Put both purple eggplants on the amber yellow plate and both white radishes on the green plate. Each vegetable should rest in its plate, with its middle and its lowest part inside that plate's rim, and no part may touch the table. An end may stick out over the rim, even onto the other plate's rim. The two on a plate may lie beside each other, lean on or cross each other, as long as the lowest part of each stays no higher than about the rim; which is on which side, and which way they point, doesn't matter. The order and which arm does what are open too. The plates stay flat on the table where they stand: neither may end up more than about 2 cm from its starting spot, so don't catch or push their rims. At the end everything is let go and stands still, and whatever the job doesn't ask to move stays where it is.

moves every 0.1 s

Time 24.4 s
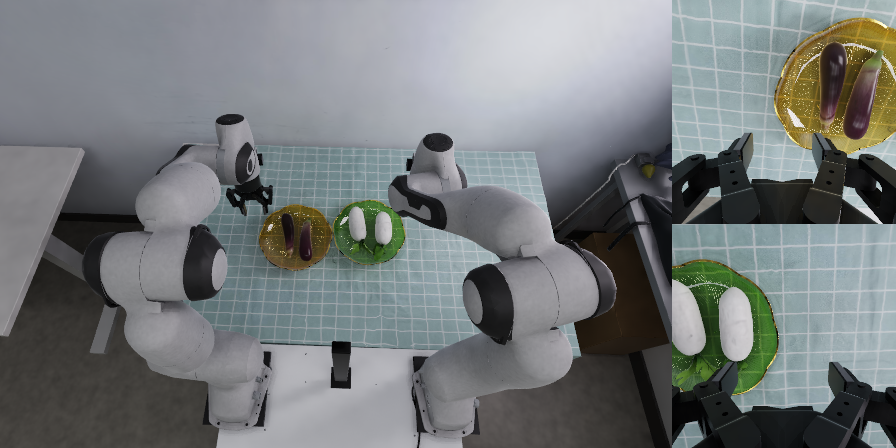C563 R559766402500600500600500494080e576645300 L436766402502597476600500508053e428646312

hold
hold
hold
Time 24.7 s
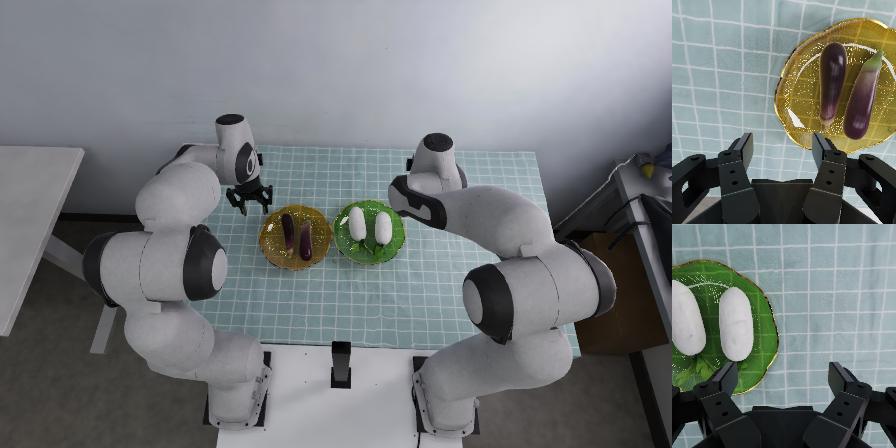C563 R559766402500600500600500494080e576645300 L436766402502597476600500508053e428646312

done
